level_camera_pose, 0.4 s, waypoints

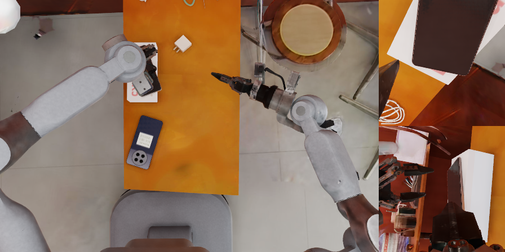R 71 1092 218, -88 24 40, 35 91 22, 0. L -163 1125 264, -4 97 23, -86 8 -51, 88. Camera 1254, 0 100 6, 100 0 0
R518773304412524540535591522000 L459781316496597523414508449088

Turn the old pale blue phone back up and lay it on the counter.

R518773304412525540536591522000 L461782316488594532406499466088
